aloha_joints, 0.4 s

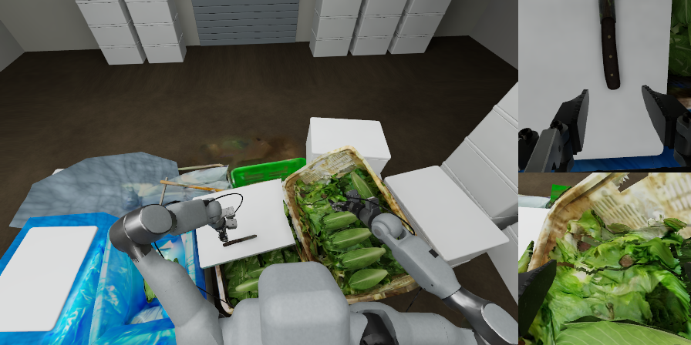R joints -91 6 58 119 90 -33 11, 541 -316 670, 79 23 -57, 29 -96 1, 100. L joints -72 -62 135 -105 -80 21 29, 445 231 506, 6 -5 -100, -97 -22 -5, 44. Camera -46 71 1622, 62 -2 -78, -5 -100 -1
[-1.258, -1.089, 2.362, -1.828, -1.388, 0.373, 0.499, 0.44, -1.595, 0.105, 1.017, 2.085, 1.573, -0.582, 0.196, 1.00]

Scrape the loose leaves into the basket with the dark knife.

[-1.296, -1.079, 2.379, -1.842, -1.376, 0.372, 0.523, 0.45, -1.595, 0.105, 1.017, 2.085, 1.573, -0.582, 0.196, 1.00]
